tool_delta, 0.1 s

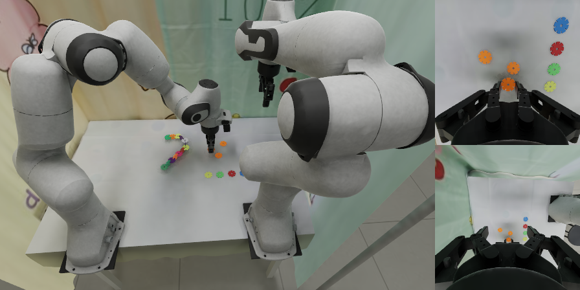R 170 554 745, -1 100 0, 4 0 -100, 85. L -32 814 733, 0 100 0, 7 0 -100, 30. Camera 863, 0 74 67, 100 0 0

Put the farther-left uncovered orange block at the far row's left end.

L504488500500500500487
